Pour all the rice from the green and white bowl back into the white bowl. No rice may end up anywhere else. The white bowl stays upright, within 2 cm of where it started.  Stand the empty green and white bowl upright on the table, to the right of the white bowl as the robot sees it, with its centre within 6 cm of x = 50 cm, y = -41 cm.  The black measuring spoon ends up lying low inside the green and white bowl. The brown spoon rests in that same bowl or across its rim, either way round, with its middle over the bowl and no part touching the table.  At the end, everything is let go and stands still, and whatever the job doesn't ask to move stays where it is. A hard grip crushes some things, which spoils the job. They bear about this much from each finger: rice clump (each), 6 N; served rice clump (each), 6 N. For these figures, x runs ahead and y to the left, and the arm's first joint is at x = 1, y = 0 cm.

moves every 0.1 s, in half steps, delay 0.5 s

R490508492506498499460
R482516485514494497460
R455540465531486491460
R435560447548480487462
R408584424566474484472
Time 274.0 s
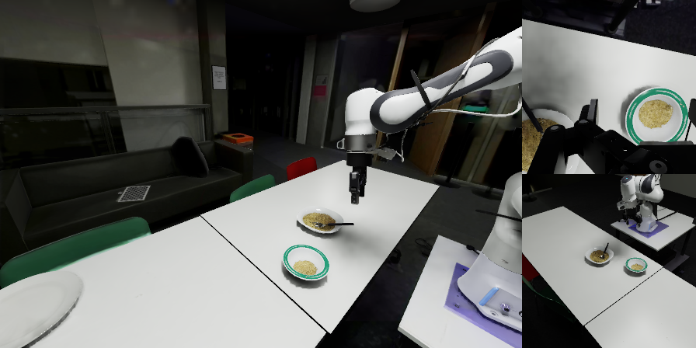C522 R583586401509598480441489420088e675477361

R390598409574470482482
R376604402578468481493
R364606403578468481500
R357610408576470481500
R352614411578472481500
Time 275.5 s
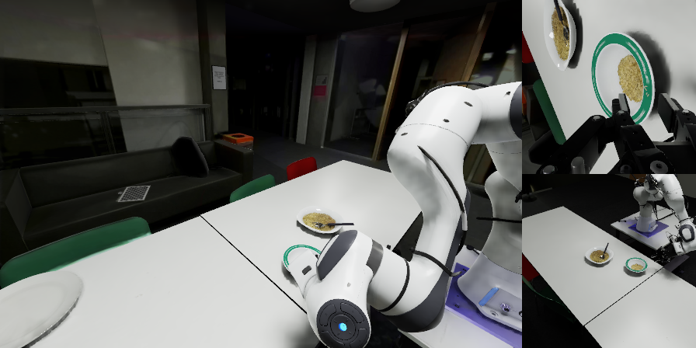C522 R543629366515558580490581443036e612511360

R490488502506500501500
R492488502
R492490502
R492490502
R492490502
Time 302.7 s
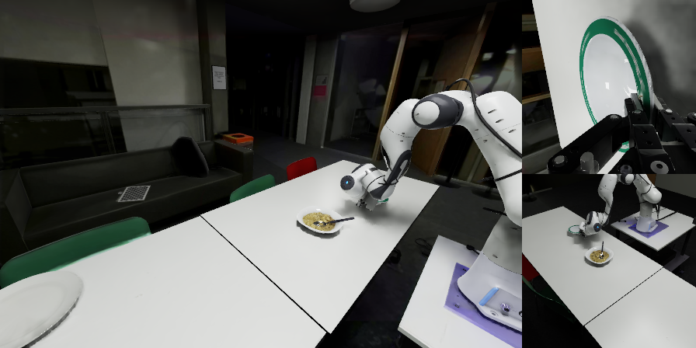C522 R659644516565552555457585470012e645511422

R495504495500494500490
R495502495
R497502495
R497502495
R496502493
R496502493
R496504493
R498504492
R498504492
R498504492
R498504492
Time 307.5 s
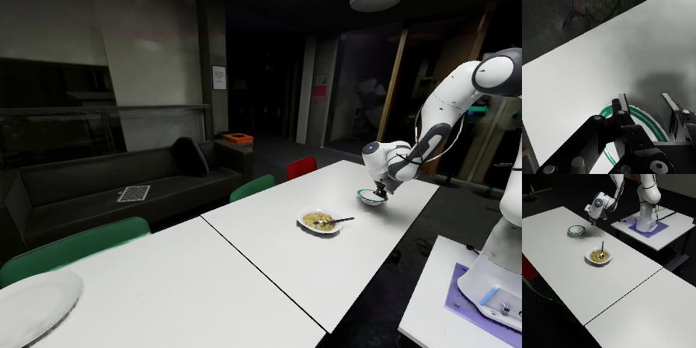C522 R670622486556579523426561471036e665485396

R601514351471532545500
R600514356471532545500
R588518366474528540500
R576524381477524536500
R554530408485514524500
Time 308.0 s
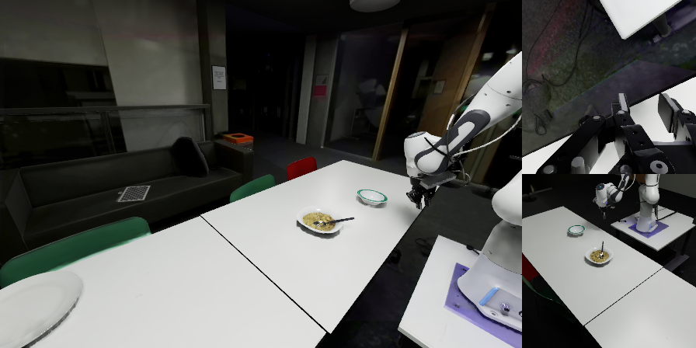C522 R693622456534594492407532484036e679478377

R536534431487508517500
R521532456492502510500
R515530476495500505500
R512520491
R512512499
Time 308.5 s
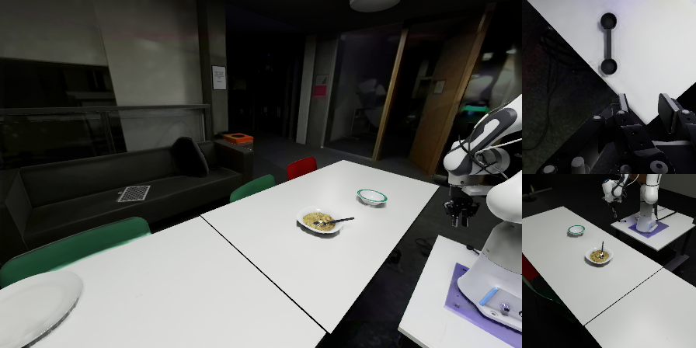C522 R712627430507596473400507501036e687478369

R513506503
R511502506
R511502506
R511502506
R511502506
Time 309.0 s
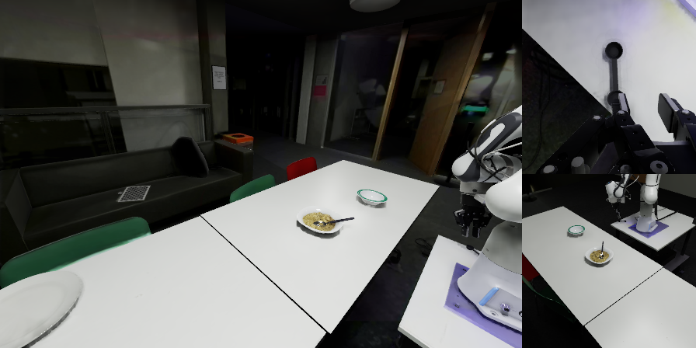C522 R714632421502595470400503504036e688478370

R511502506
R511502504
R511500506
R511500506
R510498506
R510498506
R508498507
R508498507
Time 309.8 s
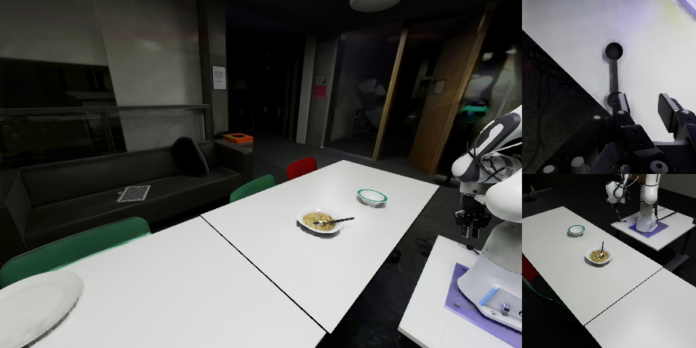C522 R715632421501595470400502504036e688478371

R507498505
R507498505
R507498505
R507498505
R507498505
R507498505
R505500503
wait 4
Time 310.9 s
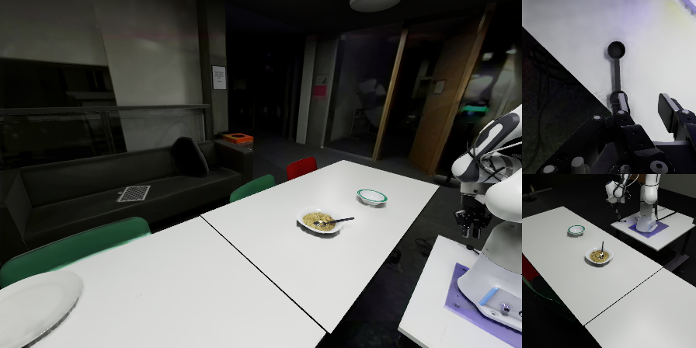C522 R715632422501595470400502504036e688478372

hold
R503506495
R508512490
R518530480498498500500
R527546474500496500500
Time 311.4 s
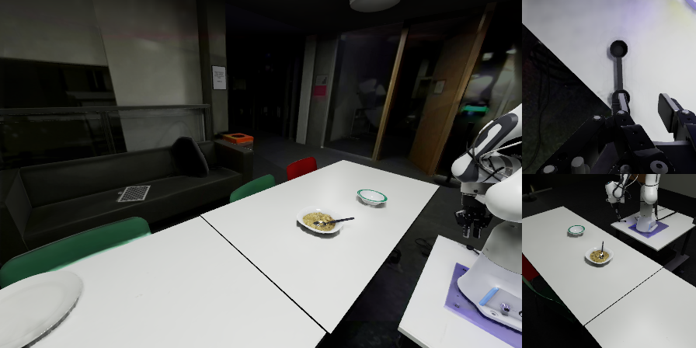C522 R716633422501595469400502504036e688478374

R526558468
R523564464
R513560466
R508556472
R504542479
R501532484
R498520490
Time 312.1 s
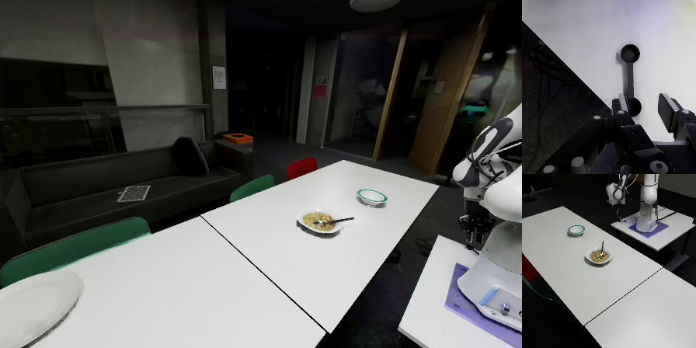C522 R719638419501595469400502502036e688479380

R495510495
R495504497502498502464
R496502499504500501464
R496500499504500501467
R493496497502500502477
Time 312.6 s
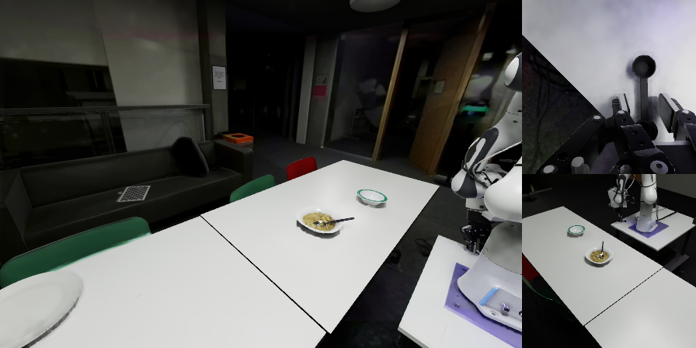C522 R721646415501595468400502502036e687482391

R493496495502500502488
R493496495502500502493
R493496495502500502493
R493496495502500502493
R493496495
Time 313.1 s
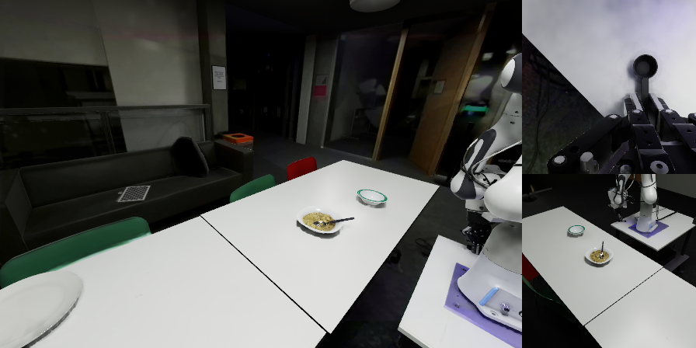C522 R721647415501595468400502501009e687483393

R493496495
R493496495
R493496497
R496486501
R499476506
R499446513
R494420518
R491414523
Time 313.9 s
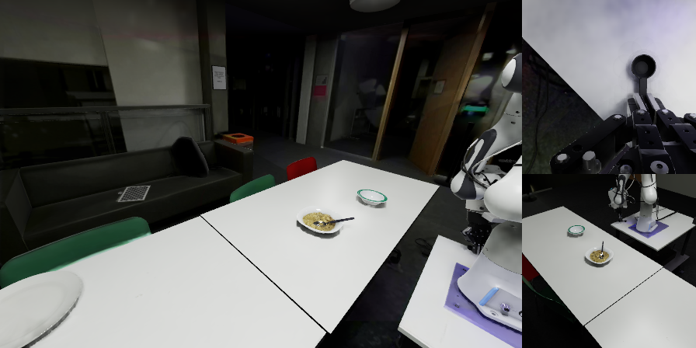C522 R721647414501595468400501501006e687483392

R489416527502506498494
R492440520502506498494
R498464511499506496494
R503482503499504496494
R504492499497504495494
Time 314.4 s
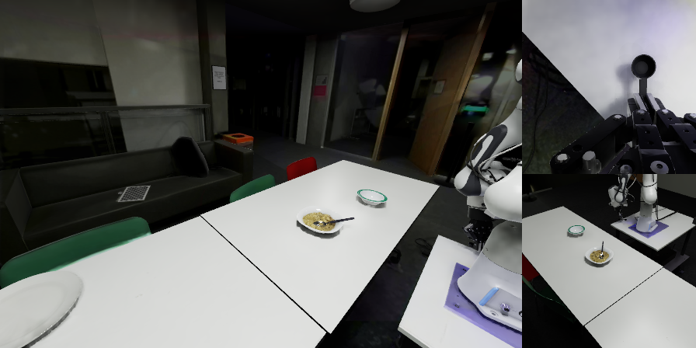C522 R720641415501595468400500499006e688480384

R505496497495504495494
R505496497495504495494
R505496497495504495494
R506496499495504495494
R506496499497504495494
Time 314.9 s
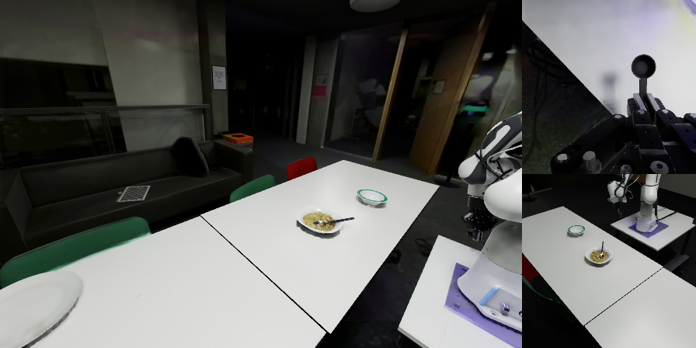C522 R718633418500596471400499499006e689478370

R506496499497504495494
R506496499497504495494
R504496499497504495494
R504496499497504495494
R504496499497504497494
R502496500
R502496500
R502496500
R502496500
R502496500
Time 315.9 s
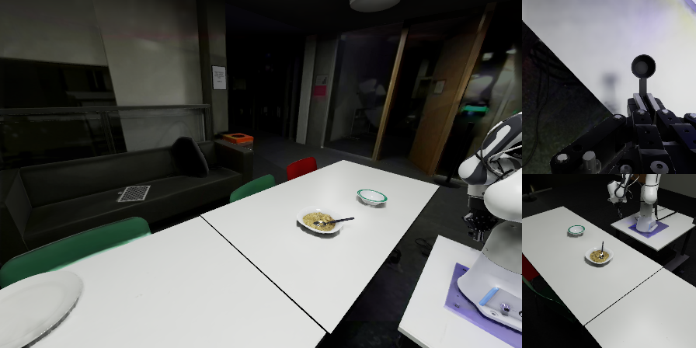C522 R719633418500595470400501500006e689478370

R502496500
R502496502
R503498503
R501498504
R501498504
R501498504
R496492517
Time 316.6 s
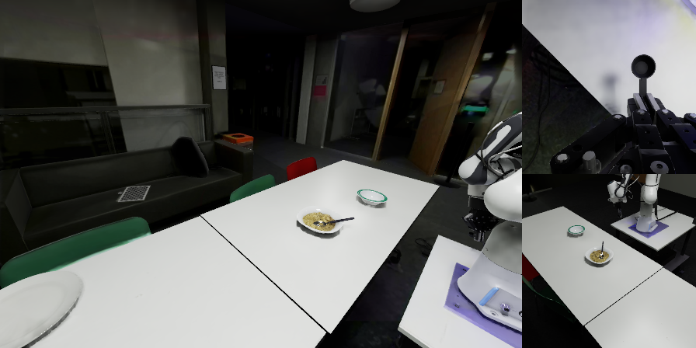C522 R719633417501595469400501501006e689478370

R490486529
R473472565
R457460595
R437454632
R424454658
R419470673
R418488679498500498494
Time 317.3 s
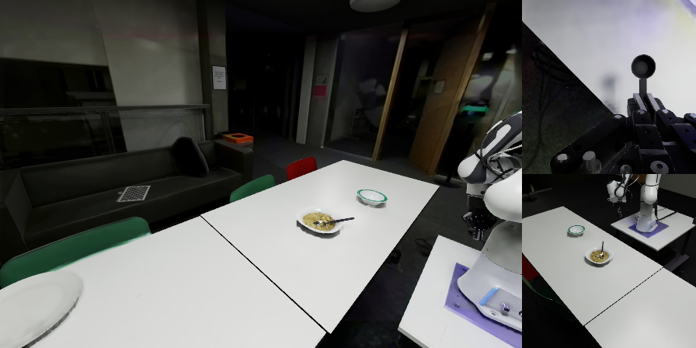C522 R718632419501595469400502501006e689478370

R421508683
R423522684495500497494
R422530687493500497494
R420532689495500497494
R419534692
